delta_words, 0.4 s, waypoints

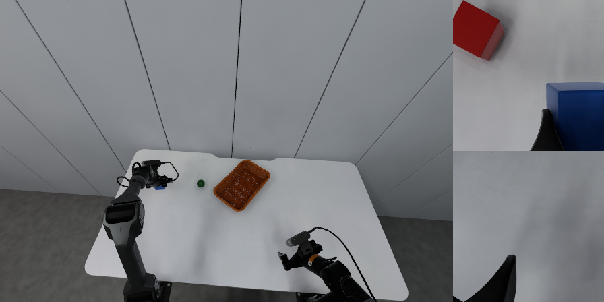R 272 853 213, -23 83 51, 91 1 41, 98. L -320 899 526, -2 94 33, 100 -1 8, 48. Camera 1004, 1 77 64, 100 -2 0

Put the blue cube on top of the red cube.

R right 0 open 2 L left 72 up 5 away 47 tipnear 2 ccw 12 close 44
